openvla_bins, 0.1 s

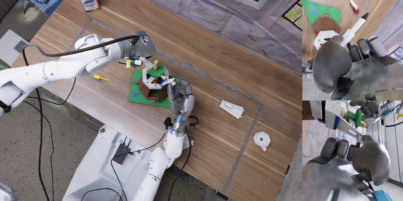R 79 -64 711, -62 -71 -33, -70 70 -18, 11, tips -32 -156 233, -32 -175 235, -13 -152 139, 9 -147 136, 26 -157 126. L -29 -160 765, -9 10 99, 68 -72 14, 13, tips -32 148 234, -33 169 234, -12 143 142, 9 141 144, 23 151 131. Camera 956, 0 -23 -97

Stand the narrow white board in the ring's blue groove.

127 126 127 124 132 127 0 128 128 128 128 128 128 128 128 128 128 128 128 128 128 128 128 128 128 128 128 128 0 128 128 128 128 128 128 128 128 128 128 128 128 128 128 128
